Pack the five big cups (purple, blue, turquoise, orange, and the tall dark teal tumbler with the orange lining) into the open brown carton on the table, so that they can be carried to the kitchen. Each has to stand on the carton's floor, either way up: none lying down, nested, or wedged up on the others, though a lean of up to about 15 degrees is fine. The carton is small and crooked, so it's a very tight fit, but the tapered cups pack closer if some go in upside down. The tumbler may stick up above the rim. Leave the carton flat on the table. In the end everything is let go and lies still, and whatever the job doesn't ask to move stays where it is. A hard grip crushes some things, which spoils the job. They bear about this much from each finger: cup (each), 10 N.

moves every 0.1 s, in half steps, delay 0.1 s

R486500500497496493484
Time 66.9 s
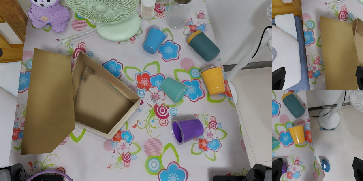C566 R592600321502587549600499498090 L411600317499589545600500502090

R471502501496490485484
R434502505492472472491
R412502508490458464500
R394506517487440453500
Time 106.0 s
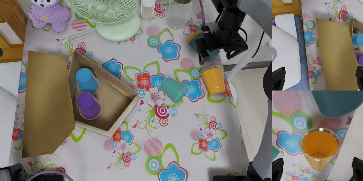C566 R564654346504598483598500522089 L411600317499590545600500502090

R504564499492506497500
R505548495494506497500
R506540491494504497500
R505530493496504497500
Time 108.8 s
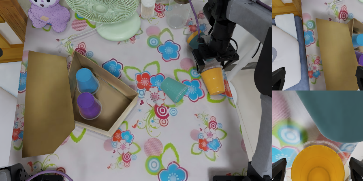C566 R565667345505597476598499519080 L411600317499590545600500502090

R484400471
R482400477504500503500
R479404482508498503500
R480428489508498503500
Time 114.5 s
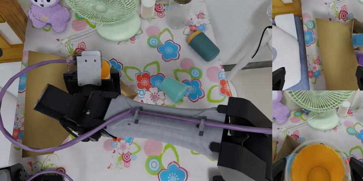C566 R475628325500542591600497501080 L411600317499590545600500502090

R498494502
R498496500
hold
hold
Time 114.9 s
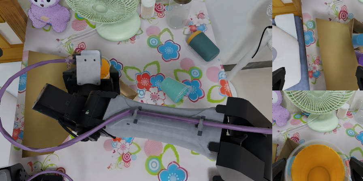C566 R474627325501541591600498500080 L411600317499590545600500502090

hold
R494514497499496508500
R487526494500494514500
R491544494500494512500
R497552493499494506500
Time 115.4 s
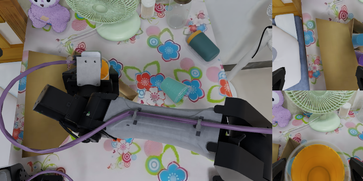C566 R474629325499540592600502500080 L411600317499590545600500502090

R497552495497496504500
R496556497
R496564497
R501572496
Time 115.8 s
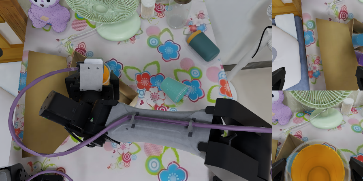C566 R473635325498539592600504501080 L411600317499590545600500502090

R503570496494496497500
R503564496496496499500
R501554496
R501546496
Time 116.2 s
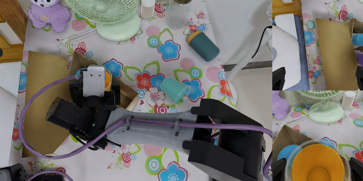C566 R474643325498539592600503501080 L411600317499590545600500502090

R503542496494496497500
R505542497494496497500
R501540494495496495500
R497542493495496493500
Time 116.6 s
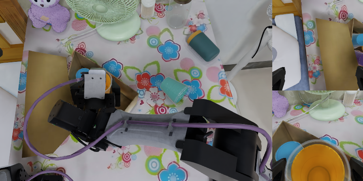C566 R473647325498538592600505501080 L411600317499590545600500502090

R497534493495496493500
R499524494495496495500
R499512496
R500508498
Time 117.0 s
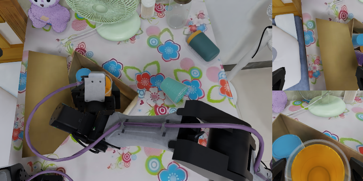C566 R473651324498539592600502501080 L411600317499590545600500502090

R498508498
R498508498
R500508498
R500508498
R500506498
R502504498
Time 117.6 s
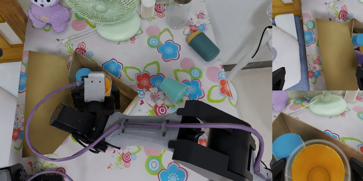C566 R473651324497540592600502502080 L411600317499590545600500502090

R504504499
R504502499
R504502499
hold
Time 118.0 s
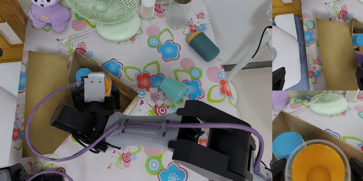C566 R473652324497541591600502503080 L411600317499590545600500502090

hold
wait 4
R502498500500500500506
R502498500500500500506
hold
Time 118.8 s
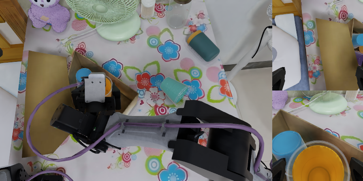C566 R473652324497541591600501503084 L411600317499590545600500502090

hold
R500496502
R500496502
R500480500
R502464500500500498500
R500446500498500500500
R494428501498498502500
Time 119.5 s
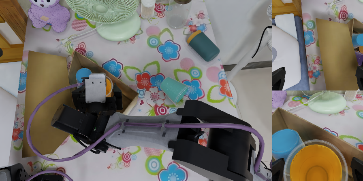C566 R474652324498542591600499503086 L411600317499590545600500502090

R505424517491490503500
R523432530484484499500
R563454547473476492500
R598480561466470484500
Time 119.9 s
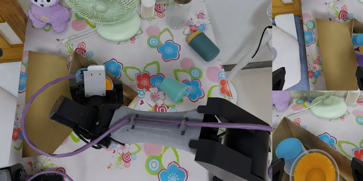C566 R476643325494546588600499507086 L411600317499590545600500502090

R617498552462462482500
R616502537462454486500
R607498513466446495500
R604494499472440499500
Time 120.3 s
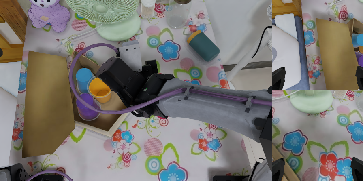C566 R500643336491564577598491519086 L411600317499590545600500502090

R599494476479434505500
R594494461486428510500
R587494441495426515500
R582494430505424519500
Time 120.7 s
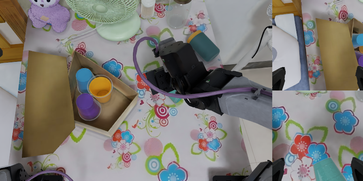C566 R524645332475574563591495542086 L411600317499590545600500502090

R563494425513430520500
R547494425521436522500
R525500443517452519500
R513506458514466514500
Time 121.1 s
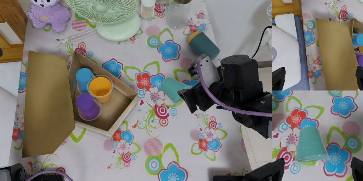C566 R542648321457571556579499562086 L411600317499590545600500502090

R495496481510476512500
R487488494509482510500
R481480503509486510500
R483480505509490508500
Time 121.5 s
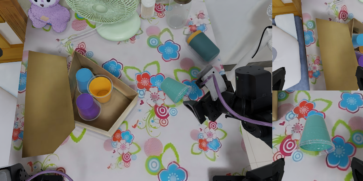C566 R544650317450569552572500569086 L411600317499590545600500502090

R487482508507494507500
R489482508507494507500
R491486507505496507500
R493488505505498505500
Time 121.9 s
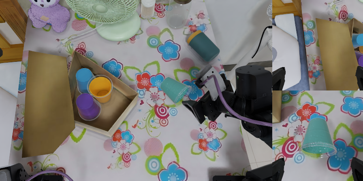C566 R543649317447567552571500571086 L411600317499590545600500502090

R495492503
R498496502
hold
hold
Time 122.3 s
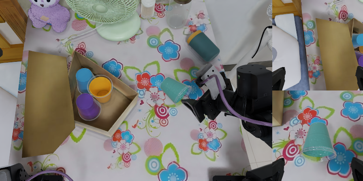C566 R542648318446565553570500571086 L411600317499590545600500502090

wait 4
R496512513504502503500
R490520527510504504500
R485550530508504503500
R481570529506504501500
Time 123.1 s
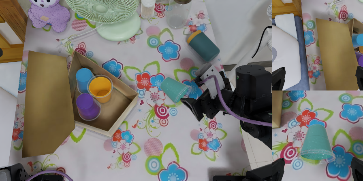C566 R541650319445563555570499571086 L411600317499590545600500502090

R482568523504502501500
R484554524504502501500
R487538520504502501500
R490536513502502498500
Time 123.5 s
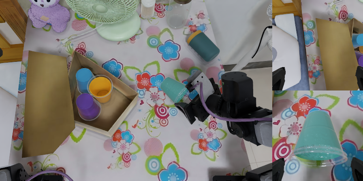C566 R539663320445566552570502571086 L411600317499590545600500502090

R495526505
R497516504
R499506504
R500506502
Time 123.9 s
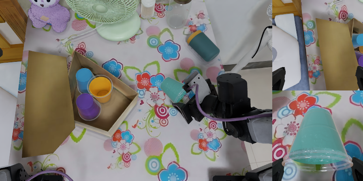C566 R538665322445565553570501571086 L411600317499590545600500502090

R500510500
R502512498
R502510498
R502506498
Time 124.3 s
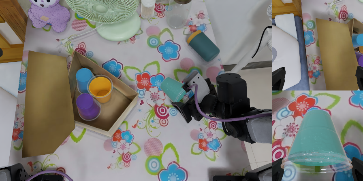C566 R538666322446565553571500571086 L411600317499590545600500502090

R500504498
hold
hold
hold
